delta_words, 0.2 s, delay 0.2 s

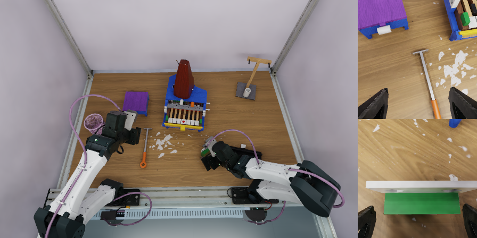R 140 937 342, -39 76 52, 79 -1 61, 86. L -205 786 394, 17 77 61, 96 0 -27, 60. Camera 968, -1 87 50, 100 1 0

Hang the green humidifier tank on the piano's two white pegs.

R left 5 down 5 away 7 tipleft 1 open 1 L right 0
